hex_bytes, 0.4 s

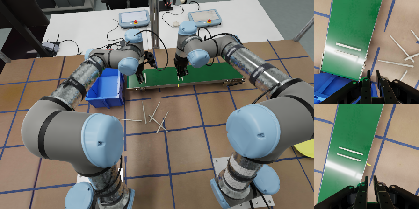R 119 754 593, 0 100 0, 40 0 -92, 14. L -117 768 565, 0 100 -1, 39 0 -92, 16. Camera 946, -2 89 46, 100 2 0

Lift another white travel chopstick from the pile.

7A98917828008029FAD777BC89F7947FF8019FAD19
